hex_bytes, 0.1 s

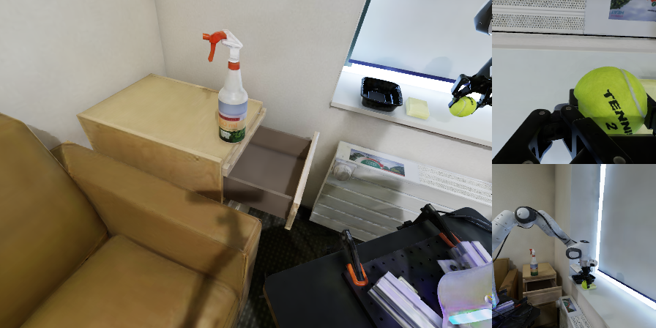R 736 360 696, -4 99 13, -93 -8 35, 59. Camera 482, 5 69 72, 100 -7 0

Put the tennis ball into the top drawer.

800800800802807801C85
